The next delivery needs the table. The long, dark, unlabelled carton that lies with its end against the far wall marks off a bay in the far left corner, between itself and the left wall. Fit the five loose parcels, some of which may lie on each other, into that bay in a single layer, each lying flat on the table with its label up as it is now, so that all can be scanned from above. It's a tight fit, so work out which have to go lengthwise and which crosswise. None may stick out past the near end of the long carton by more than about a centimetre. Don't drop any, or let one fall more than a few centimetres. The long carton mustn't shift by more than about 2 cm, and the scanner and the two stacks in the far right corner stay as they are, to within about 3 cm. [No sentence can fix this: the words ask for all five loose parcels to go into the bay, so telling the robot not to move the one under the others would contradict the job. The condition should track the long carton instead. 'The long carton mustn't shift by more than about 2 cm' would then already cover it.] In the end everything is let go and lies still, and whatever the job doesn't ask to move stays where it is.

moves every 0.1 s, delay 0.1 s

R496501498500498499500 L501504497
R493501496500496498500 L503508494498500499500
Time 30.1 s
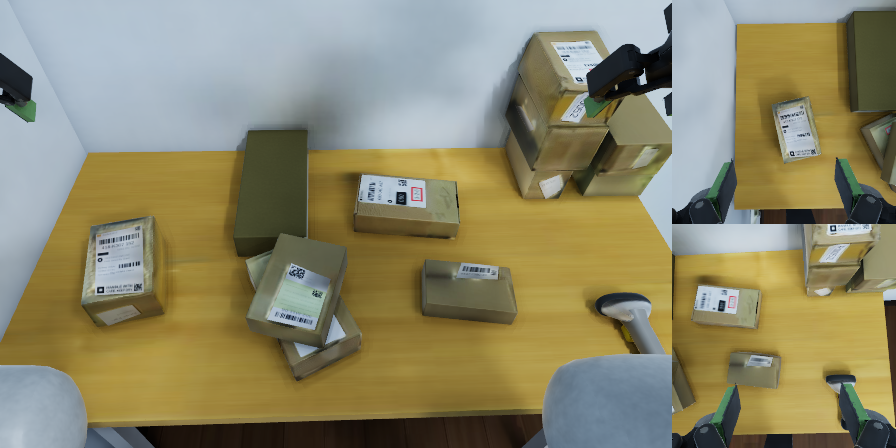C549 R583583362498588547600501502087e571538213 L401584357500589545600498504088e423536210

R482503490499491496500 L506519489496499498500
R471504484499486493500 L508528486494498497500
R463504478499482492500 L509538489492497496492
R459504474500479491500 L509544494490497495492
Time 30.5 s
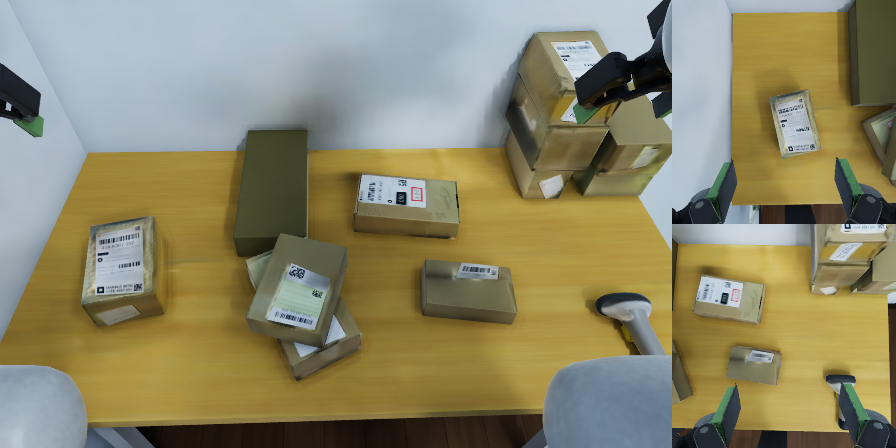C549 R578584361498590544599497510087e573538212 L402589355500591542600497505088e423536210

R464502474501481492500 L508540499491497495492
R466502474502482493500 L507541509491497495500
R468503474502482493500 L505541519492496495500
R469503475502482493500 L504543524491496495500
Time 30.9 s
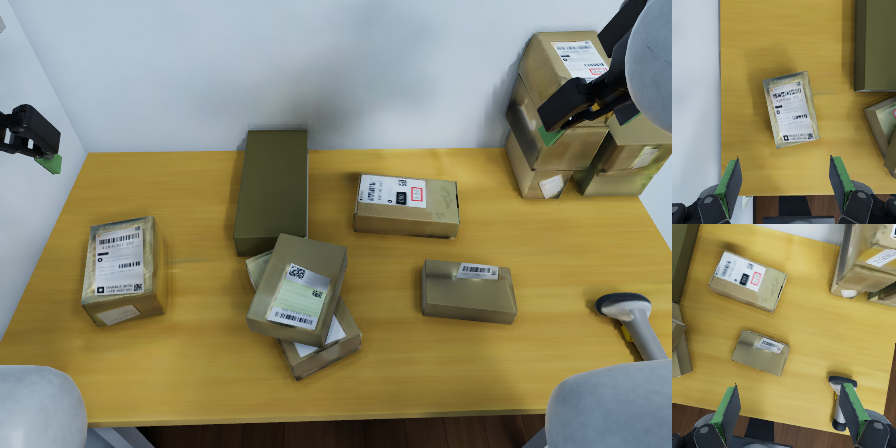C549 R566586355497590543595489530087e579543209 L404603354503594533600495507080e422531216

R467504475502482493494 L504545528490496494492
R467504475501482493494 L505546531490496494492
R467504475501482493494 L505543533490497494492
R466505475501481493500 L503541536490497495495
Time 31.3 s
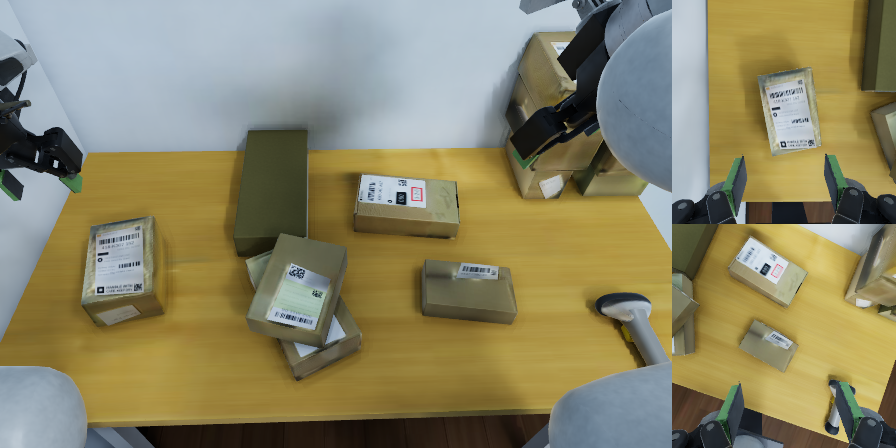C549 R557587350497591542587482546082e585548207 L404617359505597525599492510072e420520231

R465505476501481494500 L502539538490496495500
R465506477501481494500 L501538539490496495500
R464507479500480494500 L500539541490496495500
R462509480500480495500 L500539542490496495500
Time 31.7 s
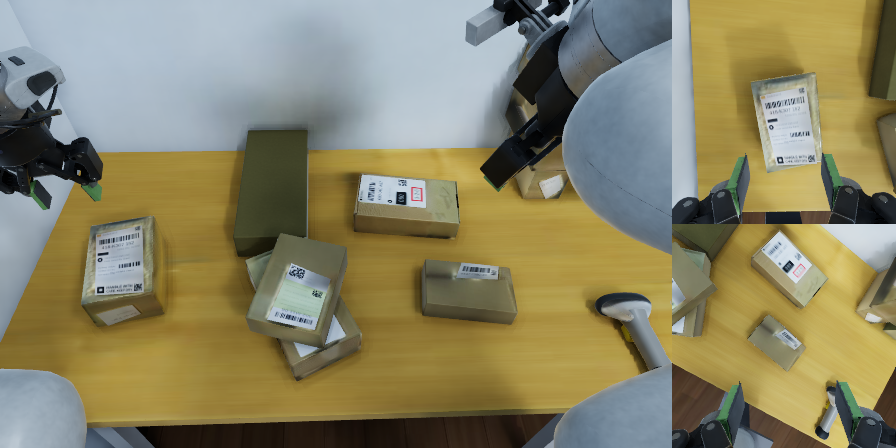C549 R547589345497591541576475560082e592549208 L404628367508598516599490513067e417512252

R464509482500481495500 L499537540491496495500
R461512485500480495500 L499537541491497496493
R457514487499479494500 L498538541491497496493
R462513491499482495500 L498531535493498497493
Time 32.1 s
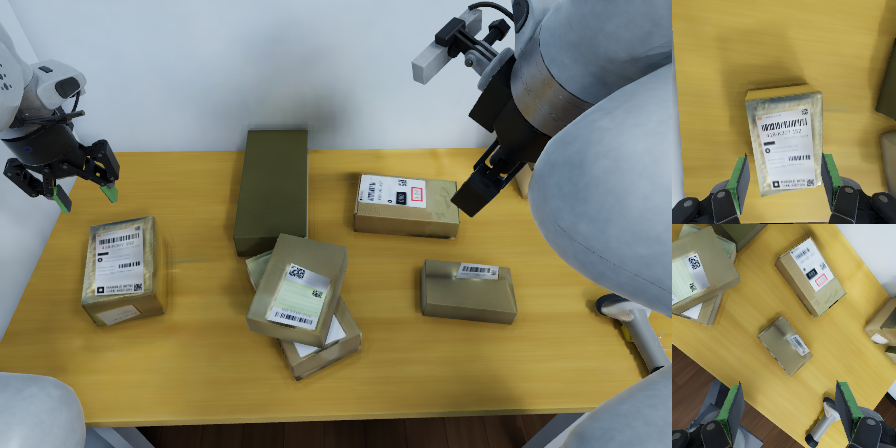C549 R537592341495591541561470573082e598548211 L404639376511599507598488519060e415510273

R458515493499481495495 L498529533494499497500
R455517494498479494495 L499526531494500497500
R461515495498482495495 L500520525496500497500
R458516494498481495500 L500517523496500497500
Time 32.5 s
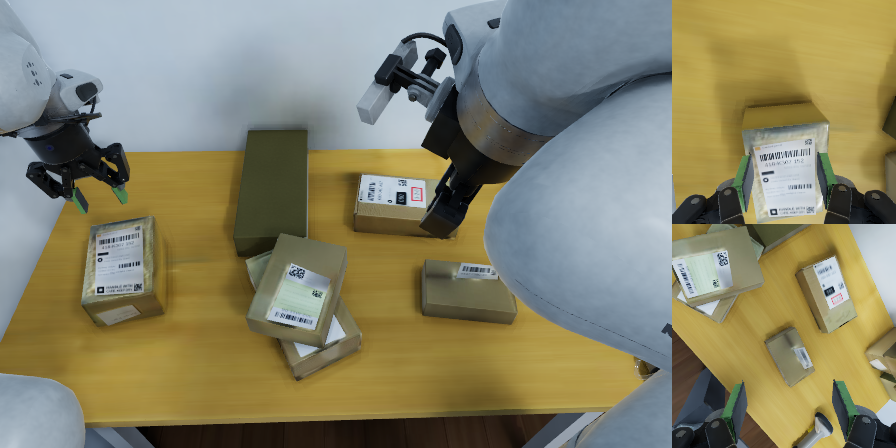C549 R528595339495591541547466582077e601544215 L403646382512599501597488521060e414512287

R454515494498479495500 L500516520496500497500
R460511494498482496500 L501512517496501497500
R456511493498481495500 L502510514496501497500
R453511493498480494500 L502508512497501497500
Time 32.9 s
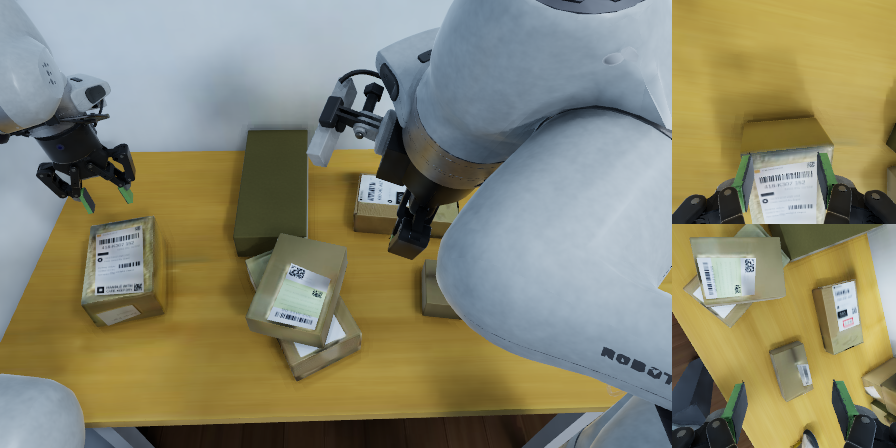C549 R516601337493592539527464589077e601536223 L402651387512599498597488523060e414514297

R458508494498482495500 L503505510498501497500
R455510494497481495495 L503504509498501497500
R453511494497480494495 L503503507498501497500
R459509495498482495500 L503501506499502497500
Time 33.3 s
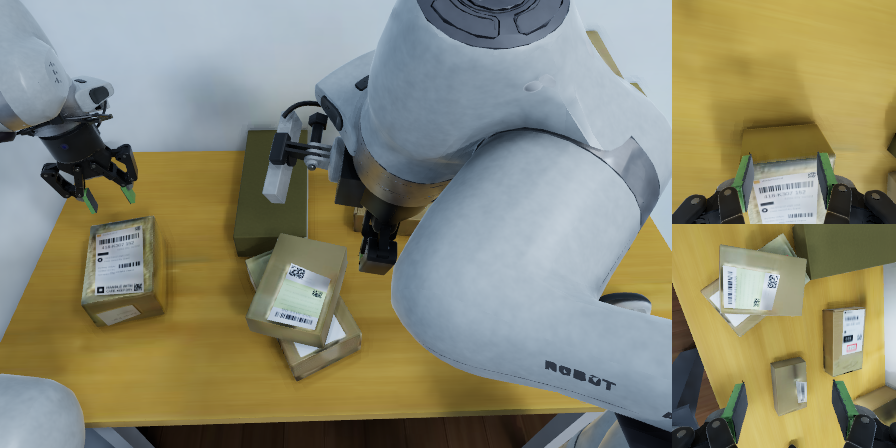C549 R505605336491592538508463592072e599528231 L402653389513599496596488524060e414515300

R456510494498481494500 L503501506499502497495
R453511495499479494500 L503501506499501497495
R459508496500482494500 L503501505499501497495
R457510497500481494500 L503502505
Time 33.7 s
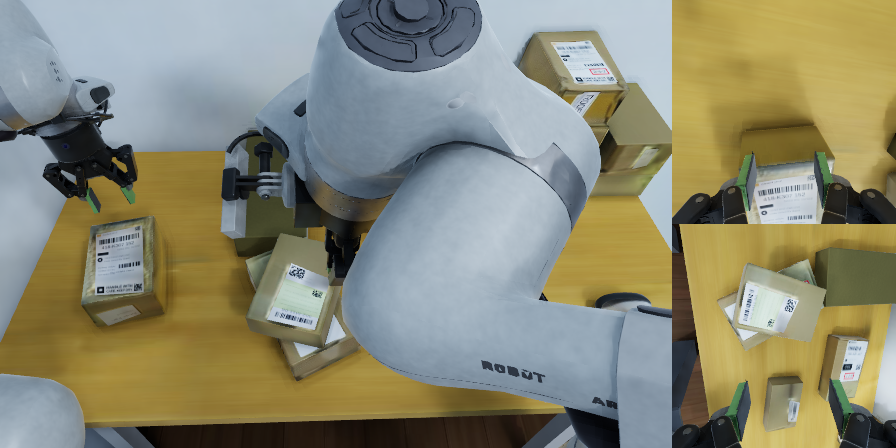C549 R496608333489593535492464593072e594522238 L402653389513599496596488523055e414516301

R454511497500480493500 L503502505499501498500
R460509498500482494500 L502501505
R457512499500481494500 L502501505
R454514500501479494500 L502500505
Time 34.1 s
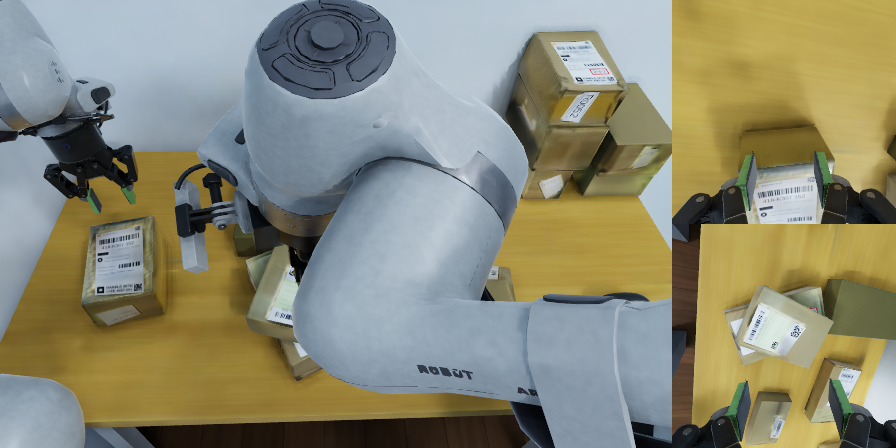C549 R485612332489593534473464590072e587516246 L402654389514599496596488524055e414516301

R460511501501482495500 L503500505
R457514502500481494495 L503500505
R455515504500479494495 L503500504
R460513504501482495495 L503500504
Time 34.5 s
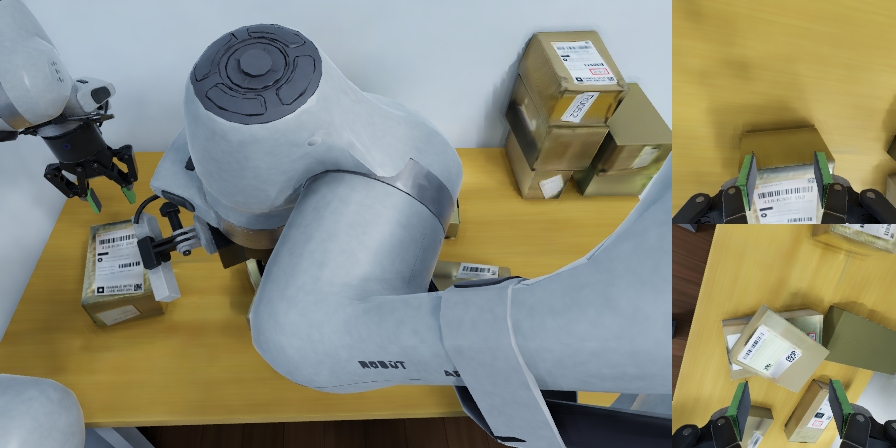C549 R475616332488594532456466583069e579513255 L402654390514599496596488524055e414516302

R457516505501481495500 L503500504
R454517505501479494500 L503500504
R459514505501481495500 L503500504
R456515506500480495500 L502500504
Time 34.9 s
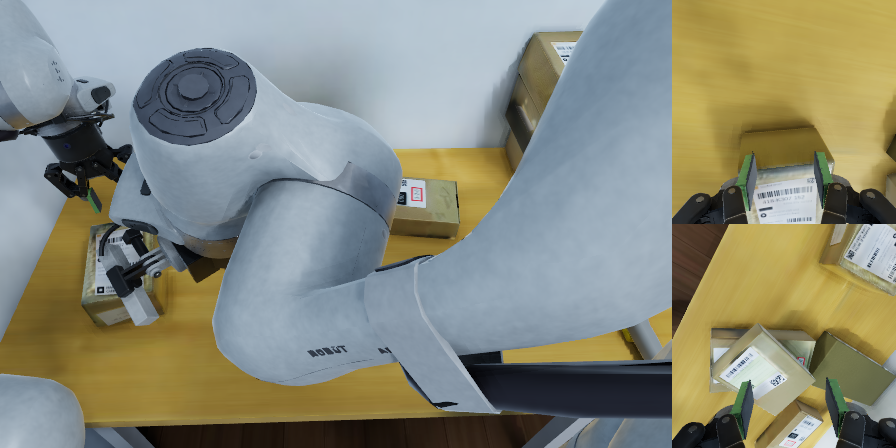C549 R464622332487594531437468571067e568510265 L403654390514599496596487523055e414516302

R454517507501479495500 L501501503
R460514507501482496500
R457516507501481495500
R454518508501479495500
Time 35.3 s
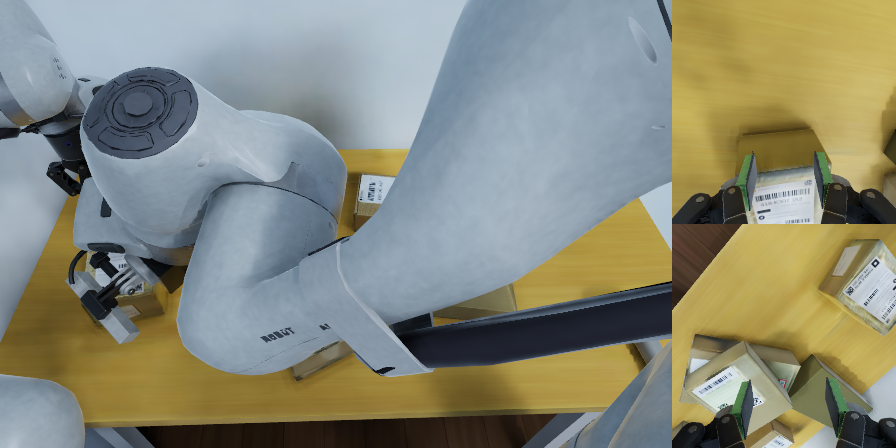C549 R454627332486595529424471558067e559511274 L403654391515599495596487523055e414517303

R459514507501482496500
R456516507501481496494
R453518508502479496494
R459514507502482497494
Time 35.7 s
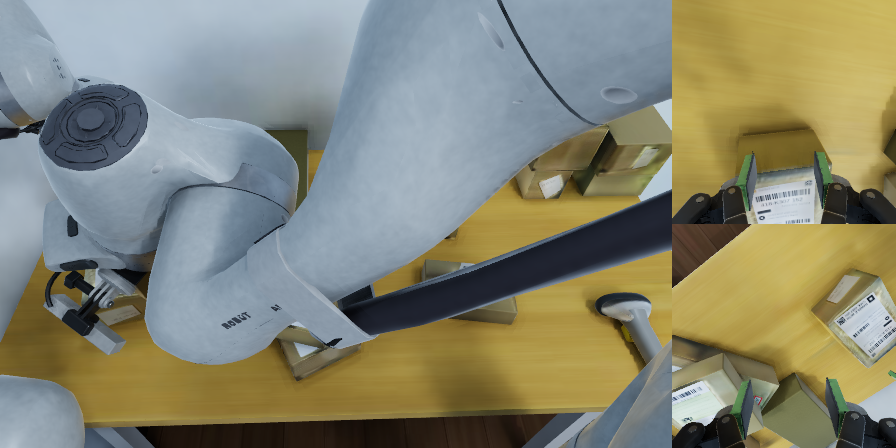C549 R444632334485595527413475542061e550513283 L403654391515599495596486523055e414517303

R456517506501481497500
R453518506502479496500
R459514506502482497500
R455517505502481497500
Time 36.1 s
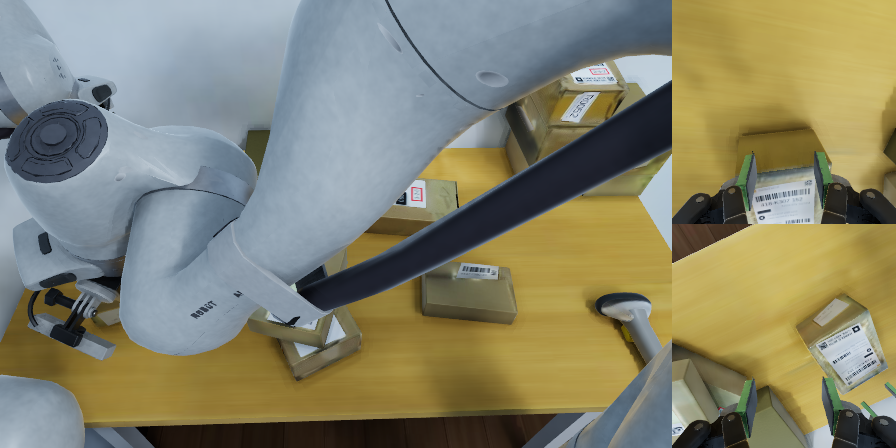C549 R435636335484595526406477527061e543516290 L403654391515599495596486523055e414517303

R453518505502479496500
R459515504502482497500
R462519504502481496500
R468520504502482496500
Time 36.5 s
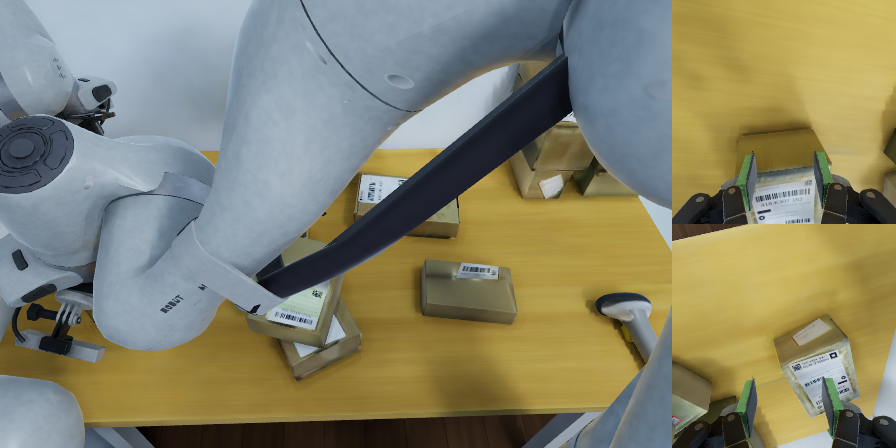C549 R424641335482595524403480509061e535521297 L403654391515599495596486523055e414517303

R472520504502482496500
R478514504502487497500
R483513503502489498495
R487511502502490498495
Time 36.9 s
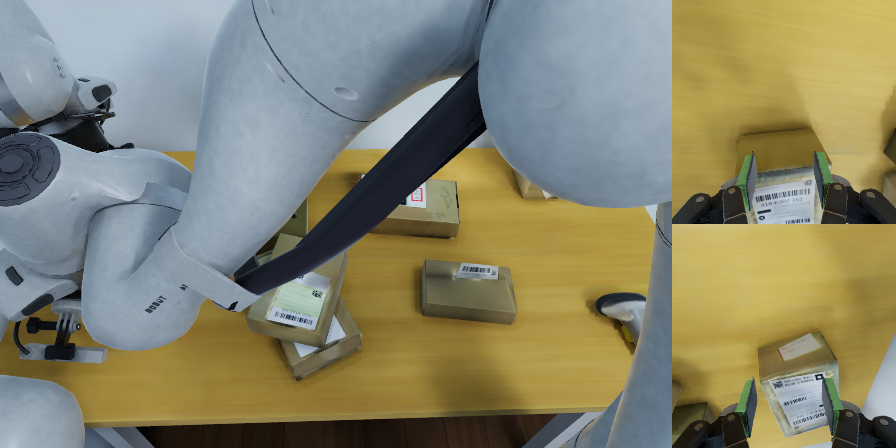C549 R418648336482596522402483493061e530527303 L403654391515599495596486523055e414517303

R489510502502490499495
R490509501502491499500
R489509502502492500500
R490507502502493500500
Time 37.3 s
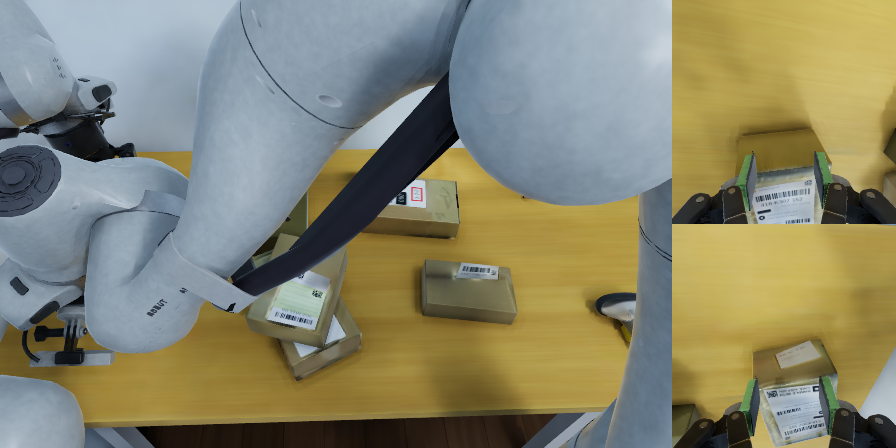C549 R418652336482596522402485486056e528529305 L403654391515599495596486523055e414517303

R490507502502493500500
R491507503502493500500
R491506503501494500500
R492504503501495500500
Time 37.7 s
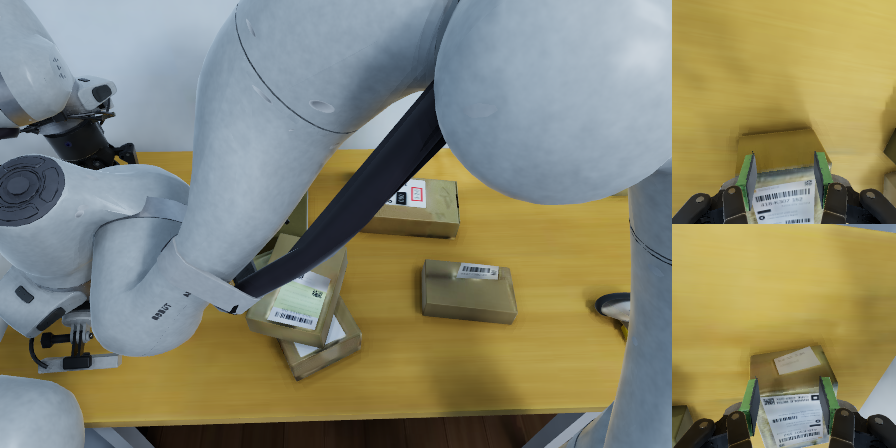C549 R417654336482596522403487481056e527530306 L403654391515599495596486523055e414517303

R492502504501496501500
R492500504501497501500
R493499504
R493498504
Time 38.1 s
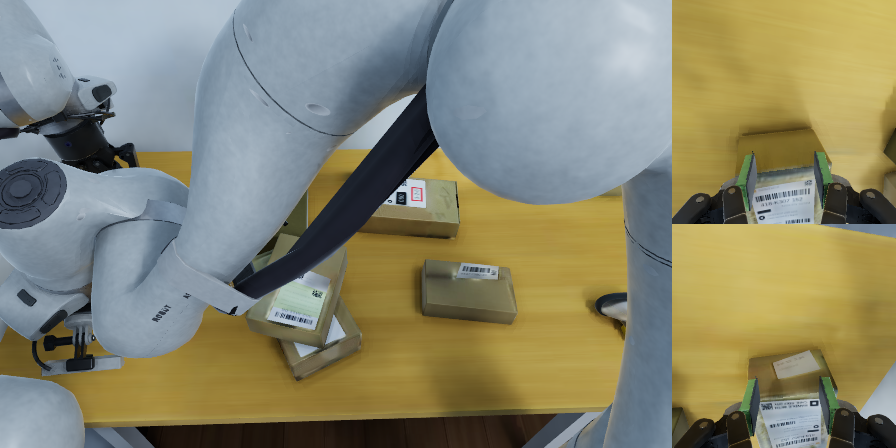C549 R417655336482596521403487479056e526531306 L403654391515599495596486523055e414517303

R493498504
R493498504
R493499504
R494499504
R494499503
R495500503
R495500503
R496500503
R496500503
R496500502
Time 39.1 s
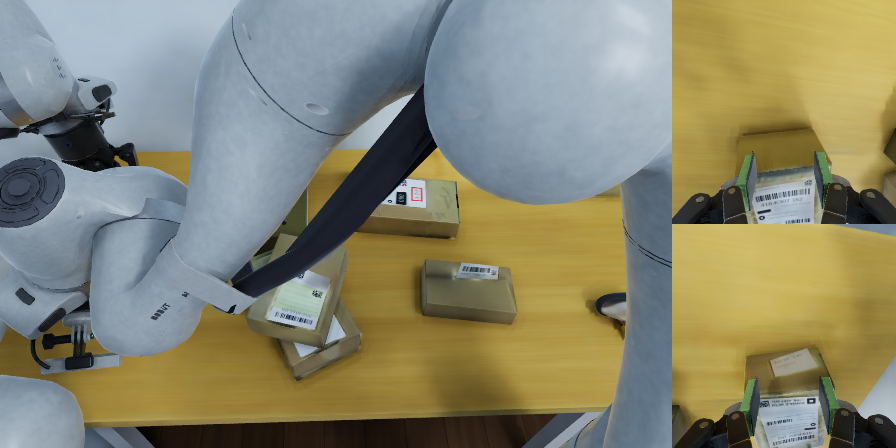C549 R416654336482596522403486478056e526531306 L403654391515599495596486523055e414517303

R497500502
R497500502
R497500502
R497500502
R497500502
R498500502
R498500501
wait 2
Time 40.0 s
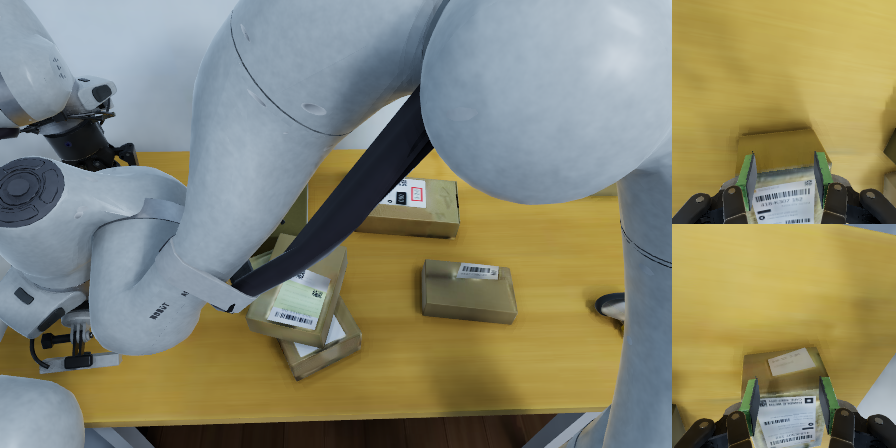C549 R415655336481596522404486477056e526531307 L403654391515599495596486523055e414517303

hold
R499503501 L500503499
R499507502 L500507499
R499518503 L500518499
R498528504 L500529499
R497537505 L499542499
R496543505 L497551501
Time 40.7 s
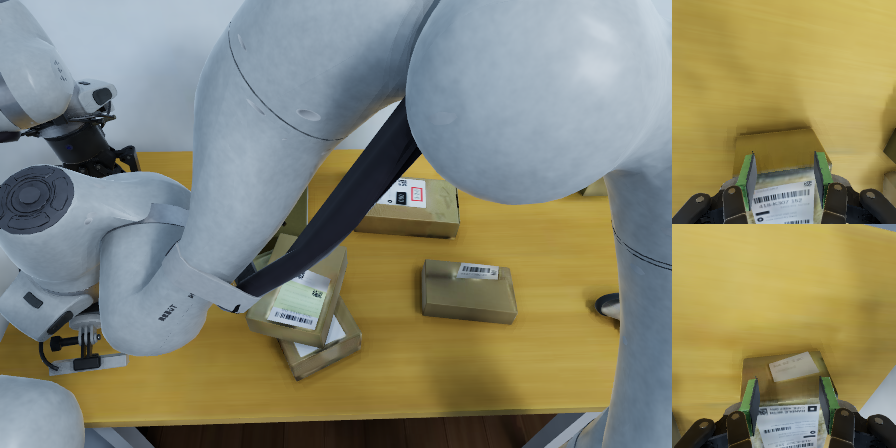C549 R416659338481596522404487475056e524533308 L403656390516598495596485523055e414517304

R495538505 L498549501
R494531505500503501500 L499543500
R494518506500503501500 L501530499
R494507507501503501500 L501519498
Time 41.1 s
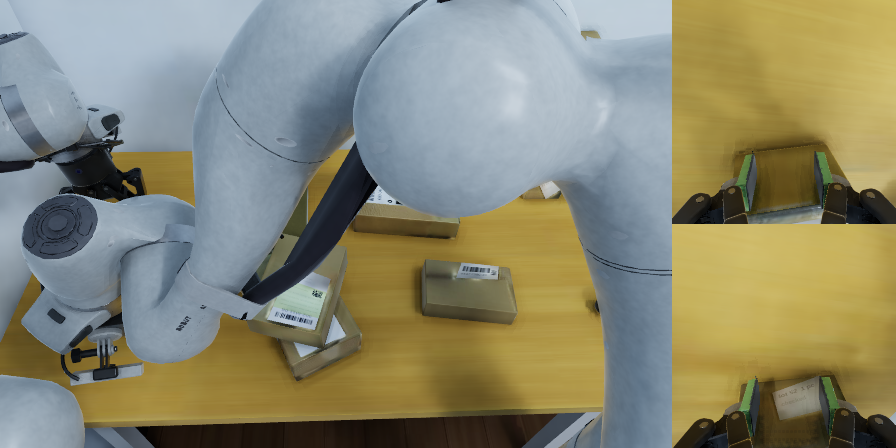C549 R415672339481596521404487475056e519540312 L403669388516598493596486523055e415521311

R495499508501503501500 L502510497
R495495508501503501500 L502506496
R497495508501503501500 L503506493501501500500
R498495509501503500500 L504505490
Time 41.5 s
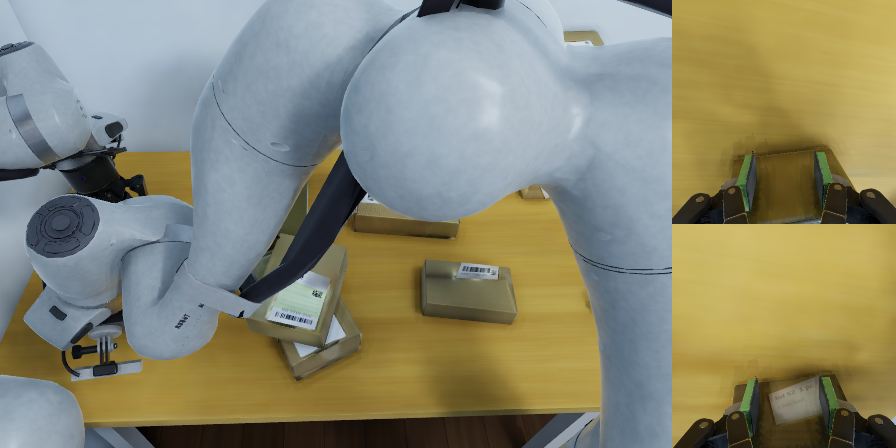C549 R413672342480596521404486475056e518542313 L403670388516598493596486523055e415522313

R499496511502503500500 L505505487500501500500
R500495513502503500500 L506505485499500499500
R500494516502503500500 L507504482498500499500
R500493520503503500500 L508505478497500499500
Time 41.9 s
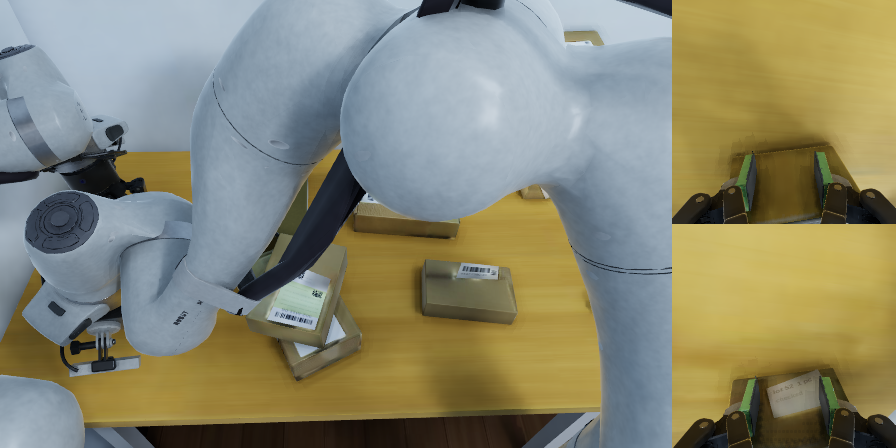C549 R413671343480596522404486476056e518542313 L403670387516598492596486523055e415522313

R499491522503503500500 L509504475496501498500
R499489525504503500500 L510504473496501498500
R499483525504503500500 L510497472496501498500
R498476526504503501500 L510491472496501498500
R498469526504503501500 L510485472496501498500
R499464524504503501500 L511480471495501498500
R499465522503503500500 L511484470494501498500
R499469520503502500500 L511491468494501499500
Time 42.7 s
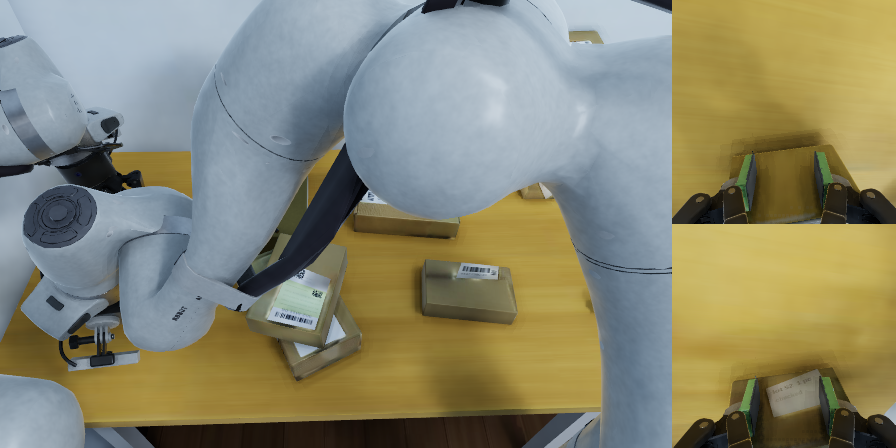C549 R413668345480595523404486476056e519541312 L403665388517598495596485523055e414520310

R500474519502502501500 L511498466493501499500
R500478518 L511503466493501500500
R500480518 L511505465492501500500
R500480518 L511506466492501500500
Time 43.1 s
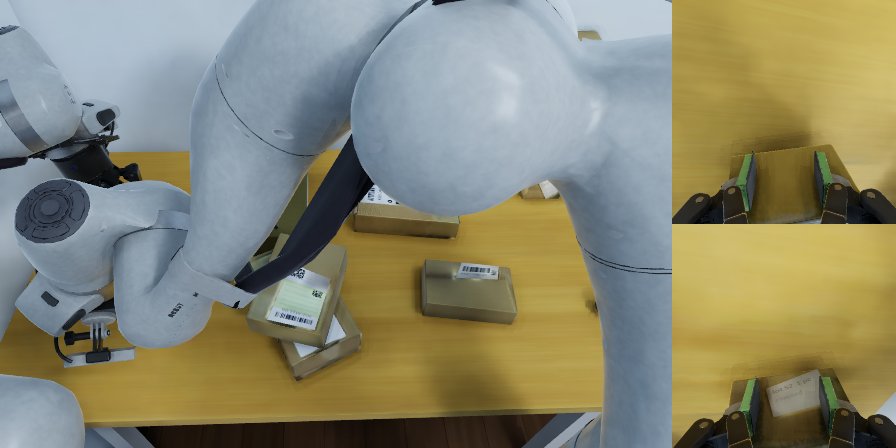C549 R413667345481595524404486476056e520540312 L403664388517598495596484522055e414519308

R500480518 L511505466493501500500
R500480518 L511505466493501500500
R502478517 L514503465492501499500
R504476516501503501500 L516501464492502499500
R514475510499505500500 L529500458490504497500
R524473505497506500500 L541499453489507495500
R534472500496508499500 L552499449488509494500
R541471499496508499500 L559499447488510494500
R543471498496509499500 L560499446488510493500
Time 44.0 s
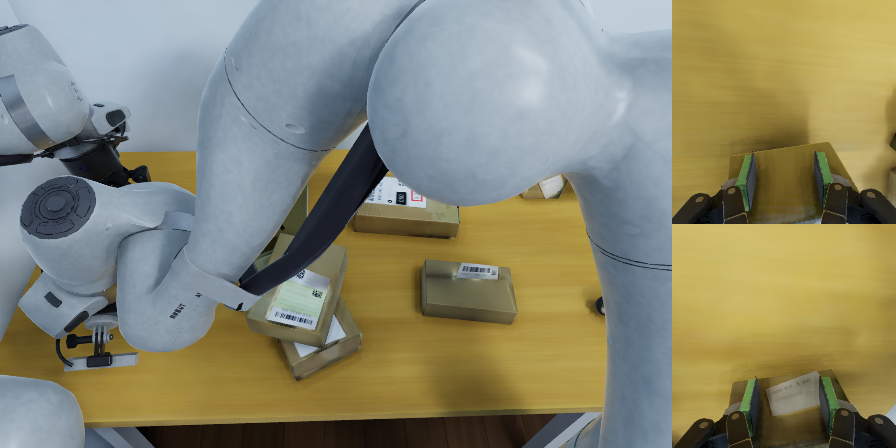C549 R417666341482596520403486481056e522537312 L410663385520597490597482518055e415518307

R544472497496509500500 L560499445488510493500
R544473497496509500500 L559499445488510493500
R542474499497509501500 L556499446488510493500
R540478501497509502500 L553502447488509493500
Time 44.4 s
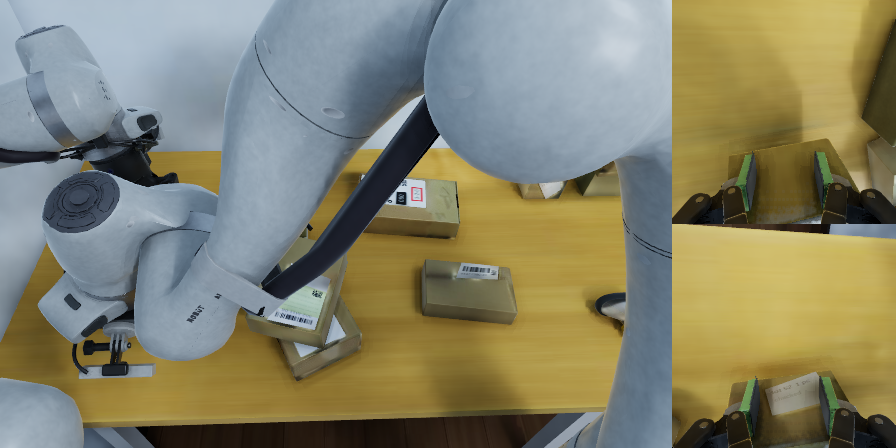C549 R428665334486598514401487489056e528531309 L424662379524595482597478509055e418518305

R538482502497509502500 L549505449488509493500
R530488507499507502500 L538511453490507495500
R524495512500506501500 L528515457491505496500
R517502516501506501500 L518520461492503498500
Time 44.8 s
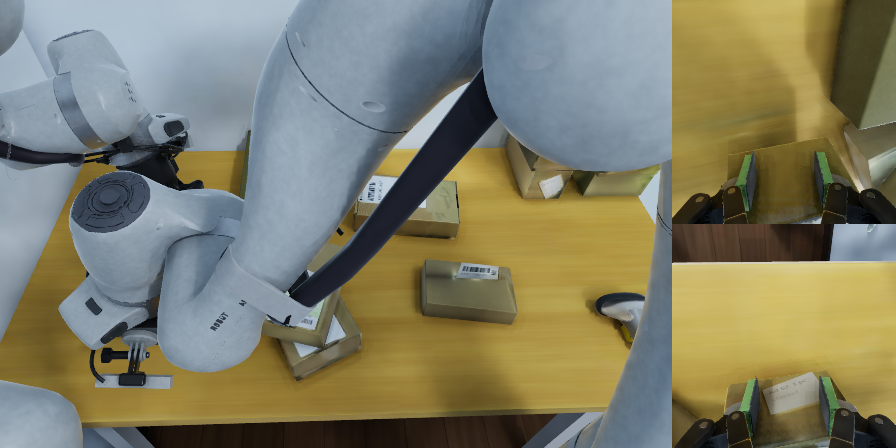C549 R436664329486598510401487493056e533527307 L436662374527593476596473503055e420518305

R512506520501505501500 L512524464492503498500
R510508522501505501500 L509526468493502499500
R509511523502504500500 L508527471494503499500
R508510522502504500500 L507524474495503500500
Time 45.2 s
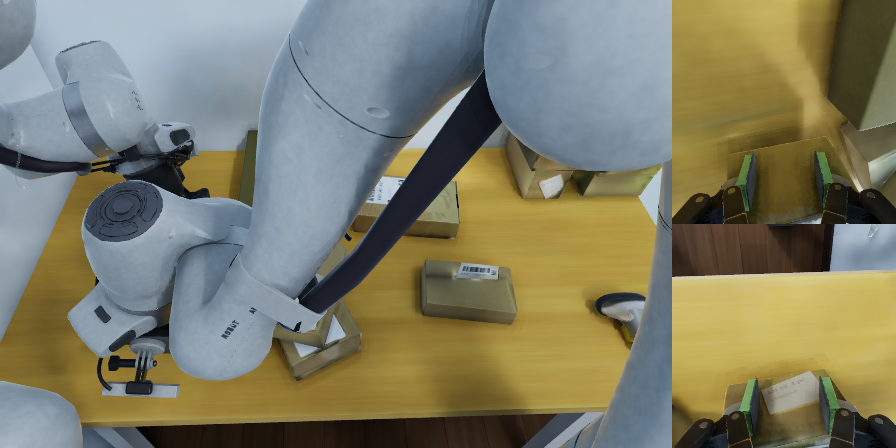C549 R437666327486599508401486495056e533527307 L437666372528592474596472504055e420518307

R508508520502503500500 L507520477496503500500
R507504518502503500500 L506516480496503500500
R506502517502503500500 L505513484497503500500
R506501515502503500500 L505511486498503500500
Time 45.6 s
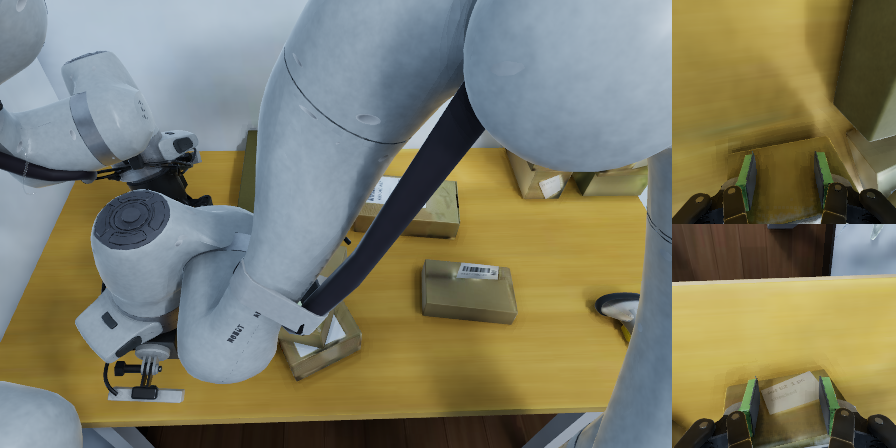C549 R438669326485599508401486495056e531528308 L437668372528592474596472505055e421519309

R505501512502503500500 L505511489
R505502510502503500500 L505511492499502500500
R505503507501503500500 L504511495
R505503505501503500500 L504511496500501500500
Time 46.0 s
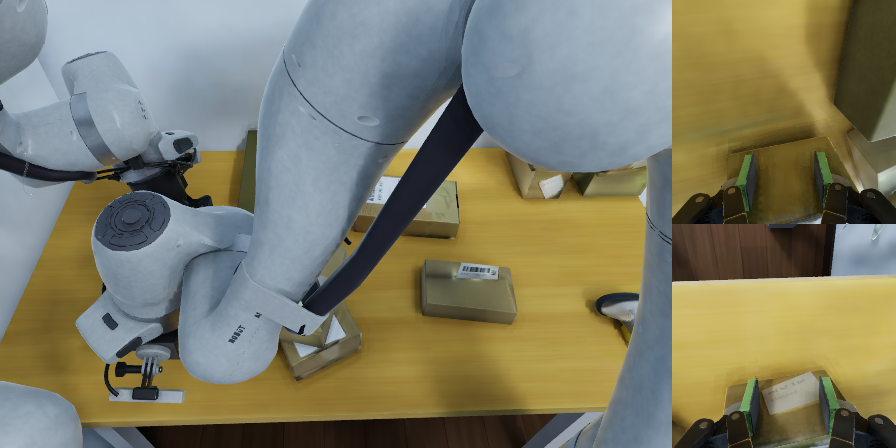C549 R438669327485599508401486495056e531528308 L437668372528592474596472504055e421519309

R505503503500503500500 L504511499
R504503502500503500500 L504511499
R504502502 L503511500
R504501502 L503511500
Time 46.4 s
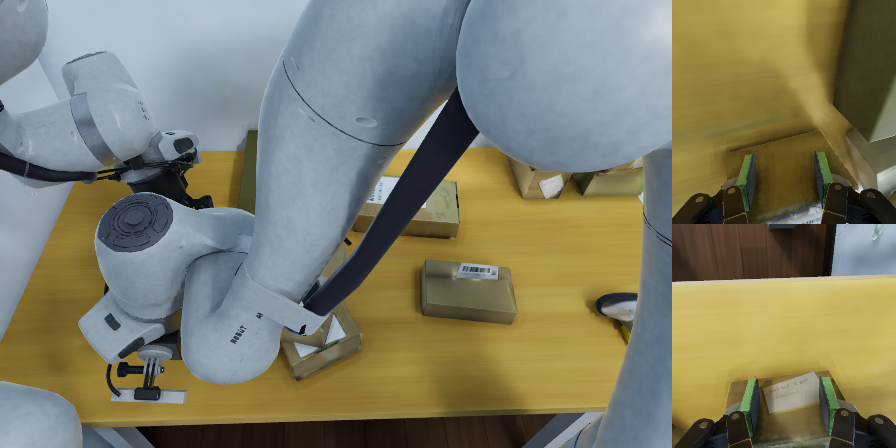C549 R438670327485599508401486495056e531529309 L438668372528592474596472504055e421520309

R504500502 L503511500
R504500502 L503511500
R504501502 L503511500
R504501502 L503511500
R504501502 L502509500
R504500502 L500506499
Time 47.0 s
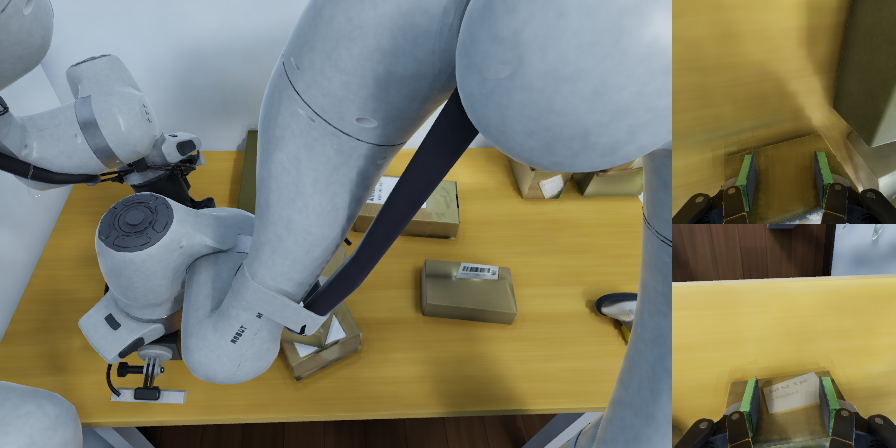C549 R438670327485599507401486495056e531529309 L438670372527593474596472503055e421520310

R504500502 L499503499
R504500502
R504500502
R504500502
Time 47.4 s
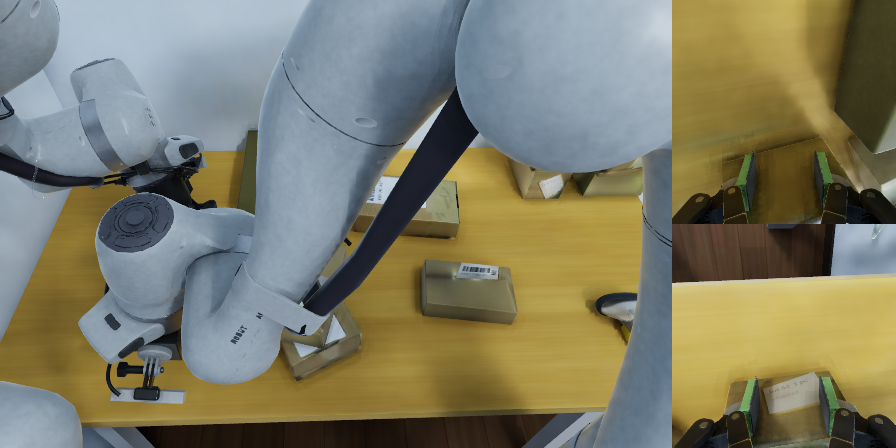C549 R438670327485599508401485496056e531529309 L439671372527592474596472503055e421521311

R504500502 L498499502
R504500502 L498499504
R504500502 L497494509501500500500
R504499501 L497490515
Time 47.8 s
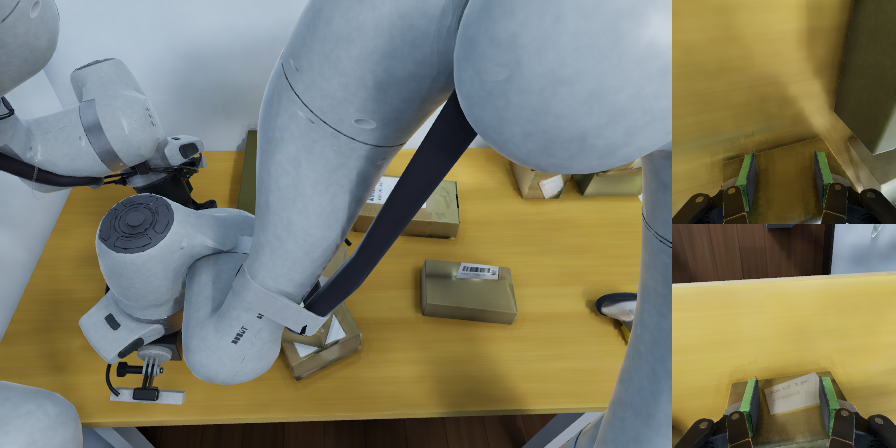C549 R438671327485599508401485497056e531529309 L439671372528593474596472503055e421521311

R503499500 L494475516
R502499497 L490462515501500501500
R501498495 L490462511
R499498496 L485453504501501503500
